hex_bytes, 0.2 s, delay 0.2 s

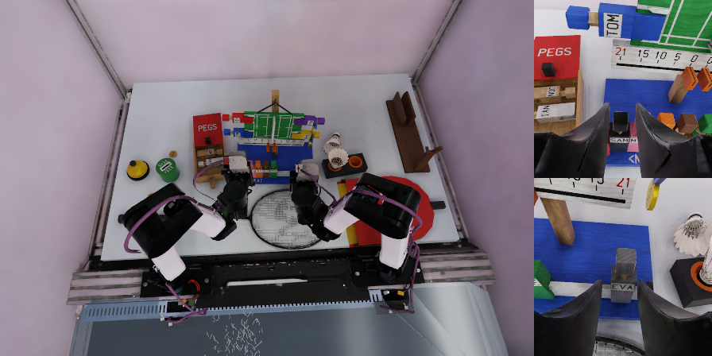R 96 905 504, -3 12 99, 100 -4 3, 33. L -91 850 513, 1 3 100, 100 -5 -1, 23. Camera 978, -1 88 47, 100 2 0

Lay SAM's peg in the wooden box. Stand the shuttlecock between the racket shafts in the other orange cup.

8428AE7A07E670682AA05800807808800800800BF4
